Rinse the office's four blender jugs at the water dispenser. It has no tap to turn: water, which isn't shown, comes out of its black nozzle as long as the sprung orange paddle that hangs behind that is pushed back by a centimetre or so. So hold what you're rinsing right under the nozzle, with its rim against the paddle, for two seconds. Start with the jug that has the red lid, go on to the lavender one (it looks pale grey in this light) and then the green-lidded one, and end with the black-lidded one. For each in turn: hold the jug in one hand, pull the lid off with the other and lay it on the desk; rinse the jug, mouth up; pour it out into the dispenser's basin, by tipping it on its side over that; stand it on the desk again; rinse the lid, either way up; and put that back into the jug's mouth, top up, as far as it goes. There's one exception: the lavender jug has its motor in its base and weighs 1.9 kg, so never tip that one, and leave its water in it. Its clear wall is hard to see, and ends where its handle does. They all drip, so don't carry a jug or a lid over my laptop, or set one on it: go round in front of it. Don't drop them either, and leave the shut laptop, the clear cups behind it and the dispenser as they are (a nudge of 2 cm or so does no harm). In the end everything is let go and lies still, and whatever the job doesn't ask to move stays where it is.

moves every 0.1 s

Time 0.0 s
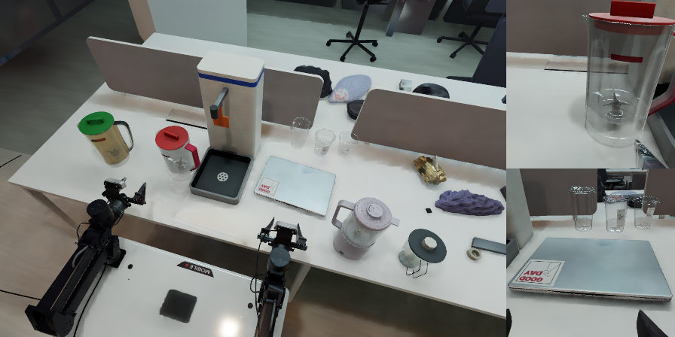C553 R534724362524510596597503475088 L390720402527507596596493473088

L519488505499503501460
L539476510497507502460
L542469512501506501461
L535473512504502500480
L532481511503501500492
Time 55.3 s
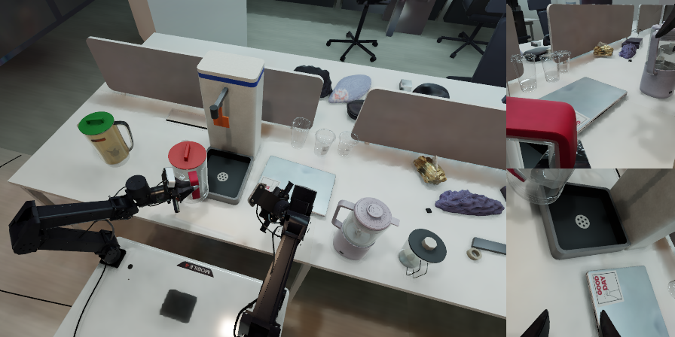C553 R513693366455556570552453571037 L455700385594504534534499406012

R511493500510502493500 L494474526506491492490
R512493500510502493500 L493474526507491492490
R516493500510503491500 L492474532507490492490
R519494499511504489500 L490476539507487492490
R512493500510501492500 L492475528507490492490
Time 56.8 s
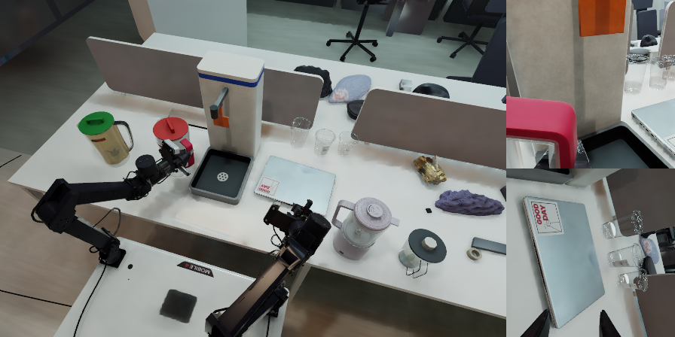C553 R536698360496547588543421544037 L444702428567503574574501433012

R518491498511503488500 L488478537508488495490
R510489501509500490500 L489476527509490495490
R511489500510500489500 L489479526509490495490
R516490497511502487500 L489481530509489495490
R518490496510503487500 L489483531509490495490
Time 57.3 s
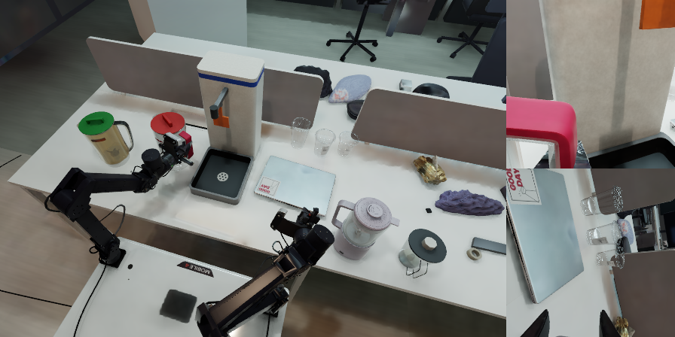C553 R545700358510539592535412533037 L440705442555503584584502445012

R521489495511504484500 L490492521508492495490
R525490492512505482500 L495499511509496495490
R528489489512506479500 L499505504508499496490
R528487487512506478500 L500510501508500496490
R526487486511506479500 L500501500508500496490
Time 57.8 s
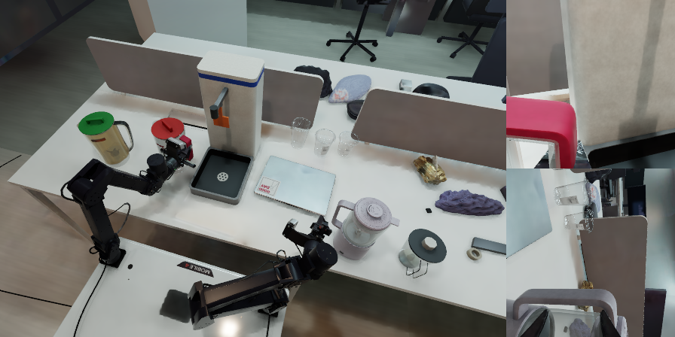C553 R559702351533522592518403517037 L438716446550501587587502450012

R521486488509504481500 L500491500509500495490
R515486490508502483500 L499492501506500497490
R506486496505499488500 L499491501505500497490
R504487497504499490500 L500492500503500498490
R505488496504500490500 L501494500503500498490
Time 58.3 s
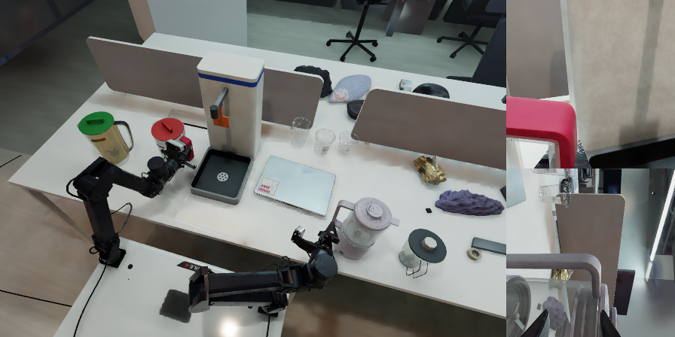C553 R567702346542510590504400509037 L438717446550497587587503450012

R506489495504501490500 L500495500503500498490
R504488497503500491500 L499495500503500498490
R502489498503499492500 L499496500
R502490498503499492500 L500497500
R502489498502499492500 L500498500
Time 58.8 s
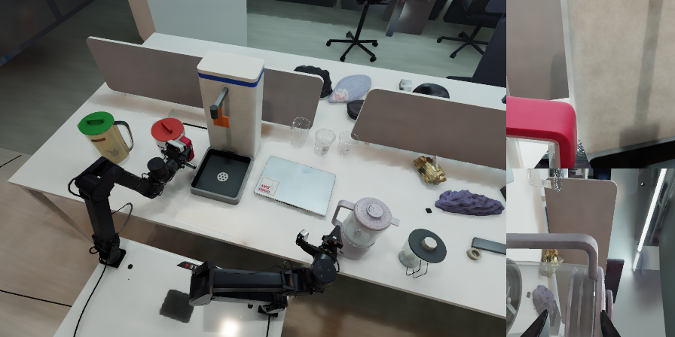C553 R570702344547504588498400505037 L438717446549495587587503451012

R502489497502499492500
R500490499502498493500
R497490501501497494500
R495489502500497495500
R496490502500497496500
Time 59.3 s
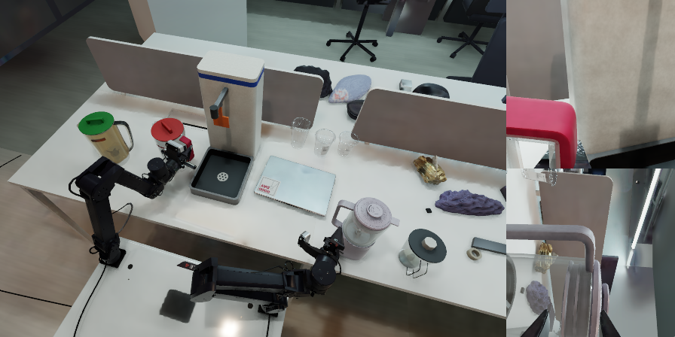C553 R572702343548501588495400504037 L438717446549494587587503451012

R496491503500497496500
R496490503500497496500
R497491502500498496500
R498494501
R499498500
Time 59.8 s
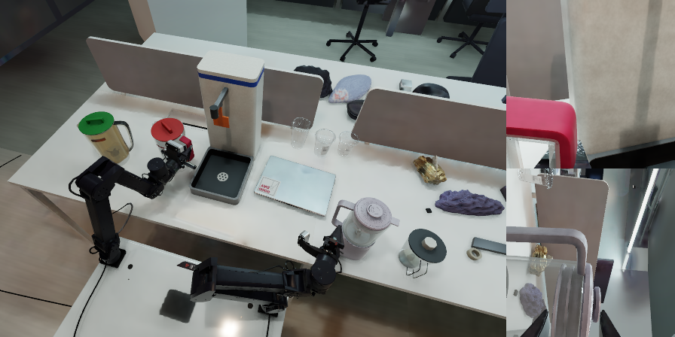C553 R571699343546500589492400504037 L438717446549494587587503451012

hold
hold
hold
hold
R507500513 L501499500500500500525
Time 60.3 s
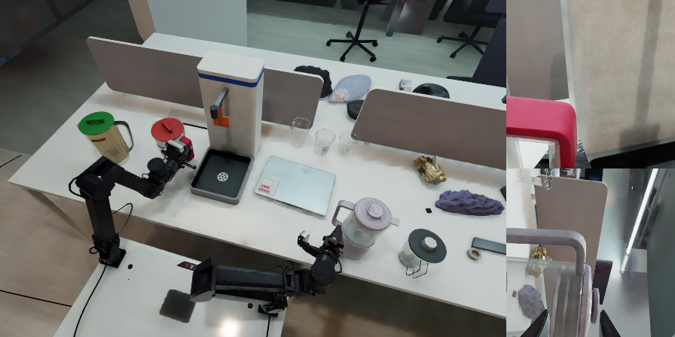C553 R571699344545500589492400504037 L438716446550494587587503451014

R514499527 L500500500500500500525
R518498528501503499500 L499502501499500500519
R520497527501504498500 L499508501497499501500
R520496529501504498500 L499509501496499501500
R517494525501503498500 L499508501497499501500
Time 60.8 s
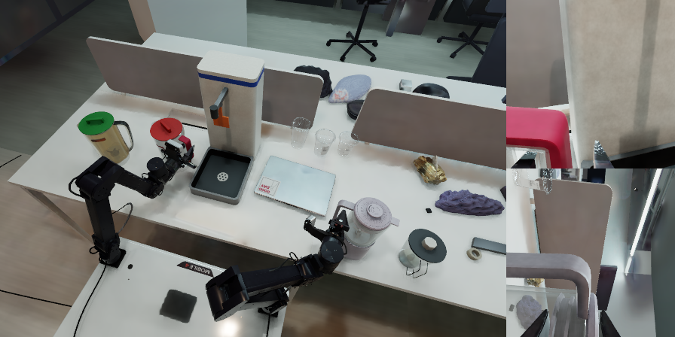C553 R578701358545501589494400504037 L438715446550492586587503450035

R517496523501503498500 L494507492
R517496525 L489506482
R514496520 L484497473499499500500
R510495513 L483489469499500500500
R505496507 L484482470496500502500
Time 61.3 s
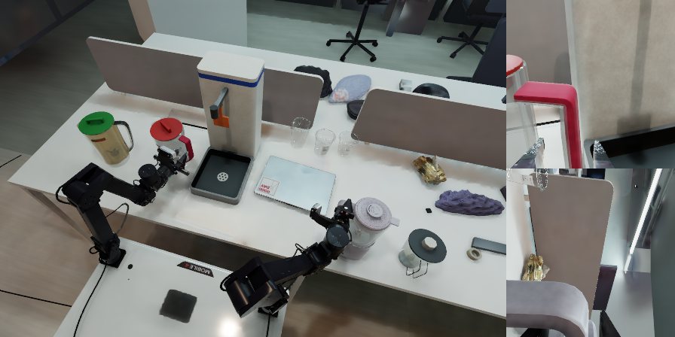C553 R584700368547500588493400504037 L432714436550495587587503451035

R502498503 L486482473493500503500
R501498501 L488484477492500504500
R500498501 L492495485493500503500
R500498501500500499464 L494499488493500503500
R500498500500500499464 L494498488494499503500
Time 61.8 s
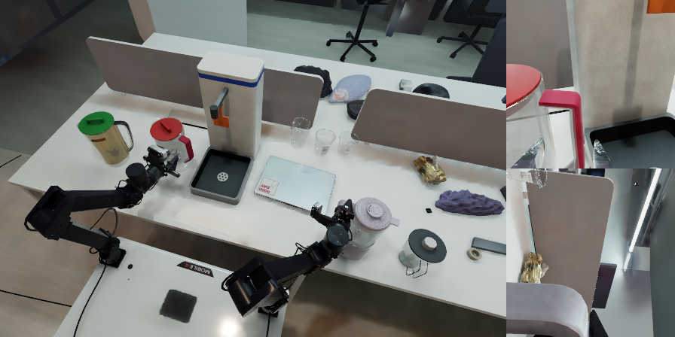C553 R585700368548500588492400504017 L427706427550503587587503450035

R500499500500500500477 L494495489496499502500
R499500501500499500491 L495496492496500502500
R499500500500499500491 L497497493496500502500
R499500500500499500491 L498496494497500501500
L498497495
